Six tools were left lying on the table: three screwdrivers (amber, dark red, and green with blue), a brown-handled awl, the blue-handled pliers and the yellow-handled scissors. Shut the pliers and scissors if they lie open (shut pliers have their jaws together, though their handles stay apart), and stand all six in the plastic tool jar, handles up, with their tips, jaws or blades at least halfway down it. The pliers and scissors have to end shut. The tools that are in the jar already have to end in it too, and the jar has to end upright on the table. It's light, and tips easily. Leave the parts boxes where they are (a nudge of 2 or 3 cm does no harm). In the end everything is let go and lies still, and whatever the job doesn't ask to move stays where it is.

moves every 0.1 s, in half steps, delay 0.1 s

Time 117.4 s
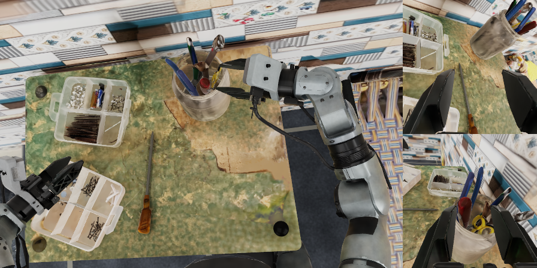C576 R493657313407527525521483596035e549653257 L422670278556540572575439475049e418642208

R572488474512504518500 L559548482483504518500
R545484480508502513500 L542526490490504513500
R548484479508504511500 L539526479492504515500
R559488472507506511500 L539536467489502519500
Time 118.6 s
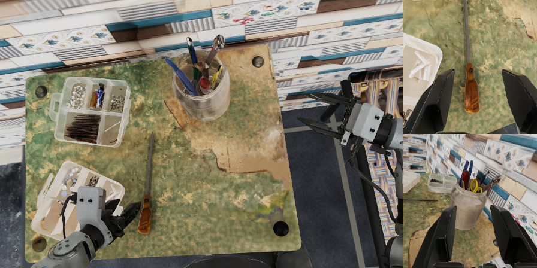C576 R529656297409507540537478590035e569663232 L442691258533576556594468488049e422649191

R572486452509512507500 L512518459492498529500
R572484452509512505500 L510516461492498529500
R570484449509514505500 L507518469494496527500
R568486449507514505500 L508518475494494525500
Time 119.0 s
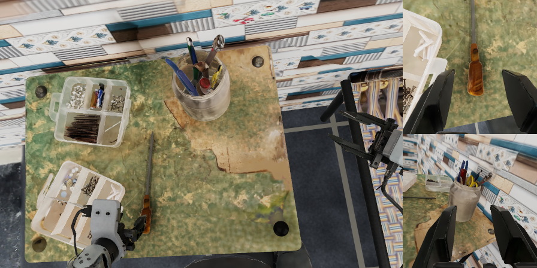C576 R542656289412503547545476586035e572664221 L443694252517583552599486491049e424649188

R561486452507514505500 L505518480495494523500
R546488464506510503500 L506514485494496515500
R539492469506512503500e510486459 L506508489495498507500
R534494473504512501500e510484461 L505504493
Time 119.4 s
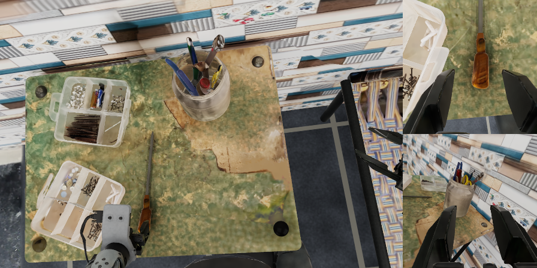C576 R551654281415499553552474581035e573663213 L443697250504586551600499494049e424649188

R532494476504512503500 L505504495
R527492482504510503500 L505504495
R525496483502508502500 L505502495
R521498483500506500500 L503502496
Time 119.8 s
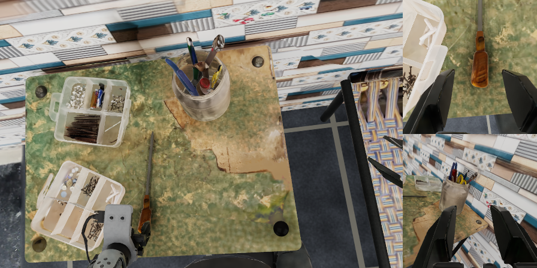C576 R556653278419497558557472577035e574662208 L444697249504587550600499495049e423649189

R518500484500506500500e507484477
R516502486498506500500e507482477
R516500488498506502500
R516500490498506502500
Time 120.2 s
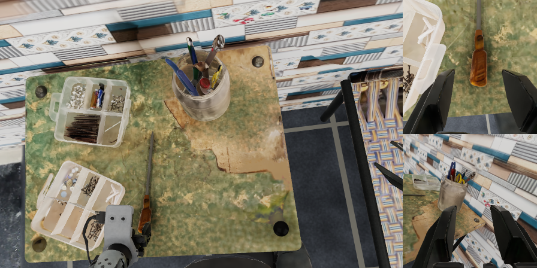C576 R558653276420496560559471576035e574661205 L444697249504587550600499495049e424649189

R516500490498506502500
R513502492 Le498490500
R511502493 Le498490500
R509502495
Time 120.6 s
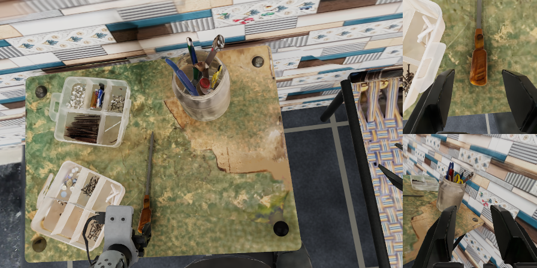C576 R559653275421495562560471575035e574660204 L444697248504587549600499495049e424649188

R509504495
R507504495
R507504495
R505502497
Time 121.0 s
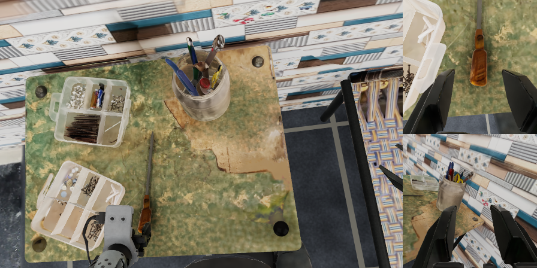C576 R560653275422496562560472575035e574660204 L444697249504587550600499495049e423648189

hold
hold
hold
hold
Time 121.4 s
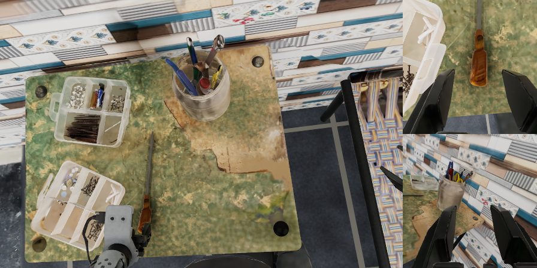C576 R560653274422496562561473574035e574660203 L444697249504587550600499495049e423649189

L502518502
L501534506
L501548508502498498500
L499554506
L499552504
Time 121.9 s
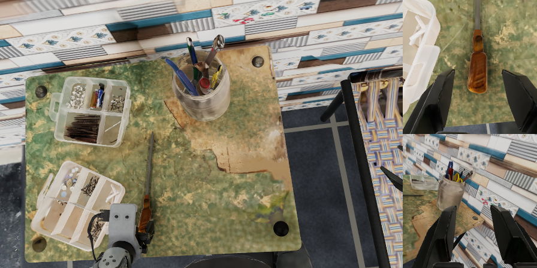C576 R560653274422496563561473574035e574660203 L445702250505586551600498495049e424652189

L497548504
L497536504
L498528502
L498516500
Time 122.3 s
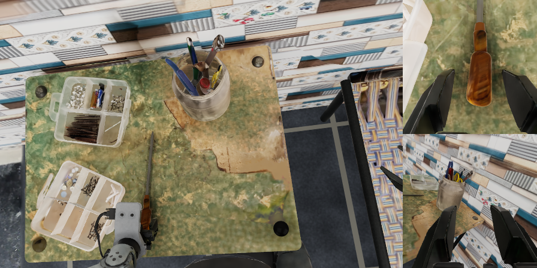C576 R560653274422496563561473574035e574660203 L445710251504586551600498495049e425657190

L498508502
L500504502500500500460
L500502502500500500460
L500500502500498500466
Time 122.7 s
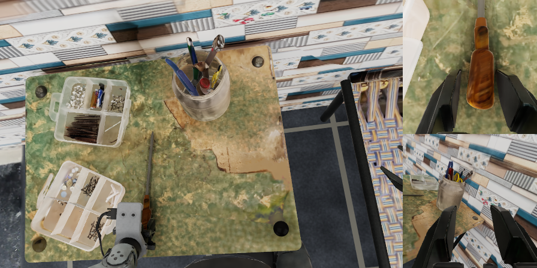C576 R560653274422496563561473574035e574660203 L445711251504586550600498495030e426657190

L500500502500498500477
L500500502500498500477
L500500502500500500477
L500480500
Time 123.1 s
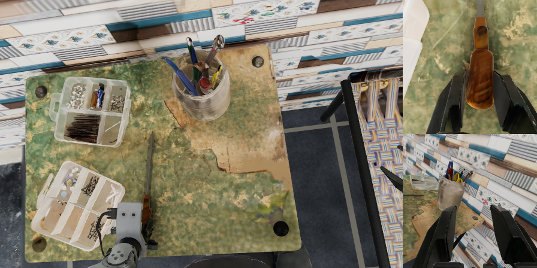C576 R560653274422496563561473574035e574660203 L445711251504586550600498495025e426657190

L500462500
L501452504502508500490
L505454507504514501490
L507470509504528503490
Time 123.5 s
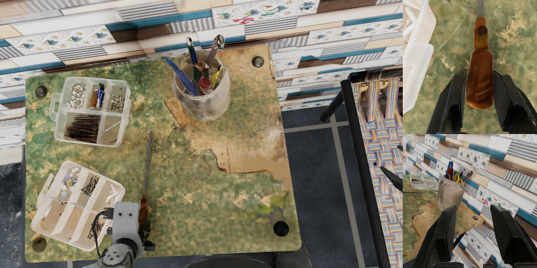C576 R560653274422496563561473574035e574660203 L444706251504587549600499493025e424654191

L512480512504540503490
L512490516505546505490
L510492518505544507490
L511494522507544509490
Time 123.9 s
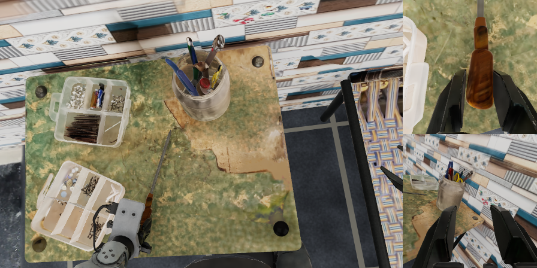C576 R560653274422496563561473574035e574660203 L447704252515587548595500470025e422650194

L515494524509544509490
L520492529513544510490
L522492531513542510490
L523488538515542510490
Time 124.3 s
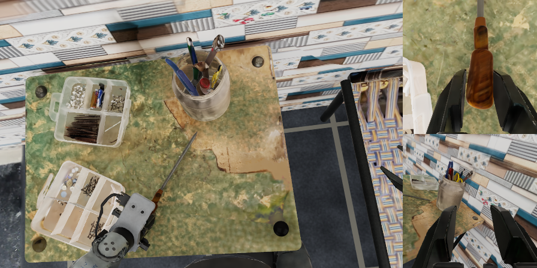C576 R560653274422496563561473574035e574660203 L450702256523585547583508445025e420647199

L523486538514542512490
L523480540516540514490
L524476542516540514490
L522470544516538516490
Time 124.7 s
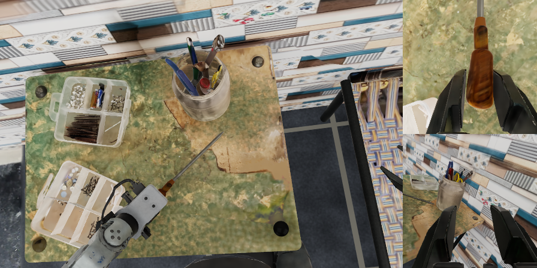C576 R560653274422496563561473574035e574660203 L454699263529583548566519427025e419645206

L522466546518538517490
L518460547517536521490
L515454549519534521490
L510444554521532523490
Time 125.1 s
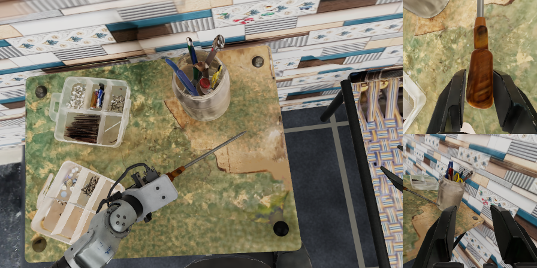C576 R560653274422496563561473574035e574660203 L459691272533580550544534417025e419644214

L510438554521532523490
L505424561525528526490
L501420561524526528490
L499412563524524530490
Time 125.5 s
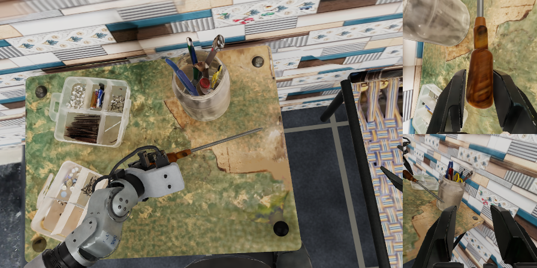C576 R560653274422496563561473574035e574660203 L463679281534577554520550416025e420643222

L497408564524524532490
L493400564526522532490
L489398563525520534490
L487392563525518534490
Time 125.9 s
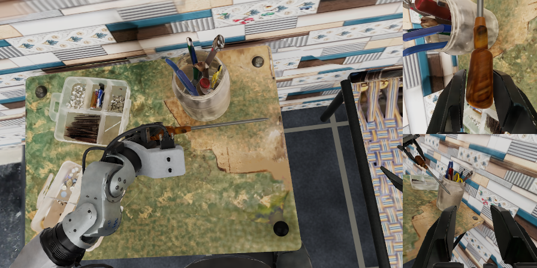C576 R560653274422496563561473574035e574660203 L464663292530574560496564423025e422639230

L485390563525516534490
L481390560525514536490
L482390558525514538490
L480394554523512540490
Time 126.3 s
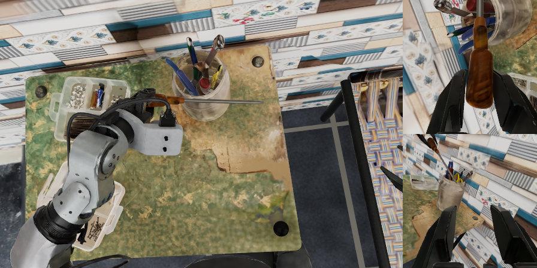C576 R560653274422496563561473574035e574660203 L464644302523571567472571435025e427633238

L479398549523512540490
L477406545521510539490
L480410542520510541490
L482420538518508541490
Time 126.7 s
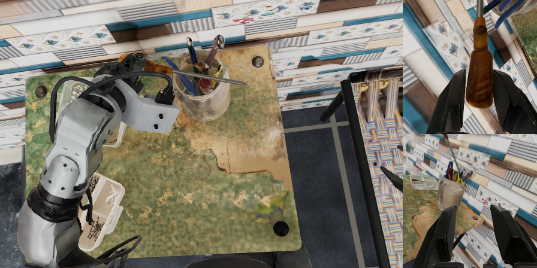C576 R560653274422496563561472574035e574660203 L462628310513567574449568447025e434626245

L483428534516508543490
L484442530514506542490
L486452526512506542490
L491466523512504542490
